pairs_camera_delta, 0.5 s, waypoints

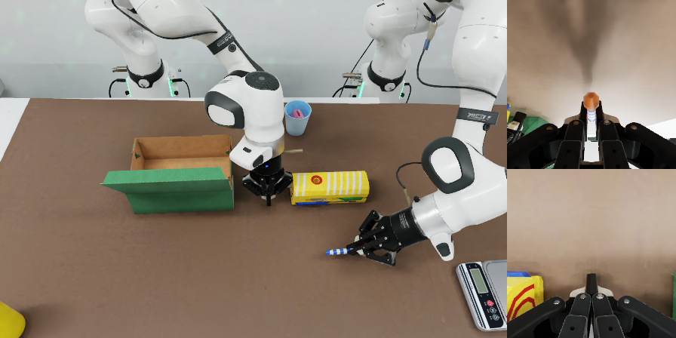R 39 81 1024, 7 77 64, -100 8 2, 0. L 230 185 914, -72 45 53, 8 81 -58, 11. Camera 896, 0 -59 -81

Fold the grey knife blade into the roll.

R: position x=-6 y=+0 z=-5 rotation rx=-1.5 ry=-0.8 rz=+0.5 grip=-1 | L: position x=-20 y=-90 z=-8 rotation rx=+11.3 ry=+11.7 rz=+3.9 grip=-10
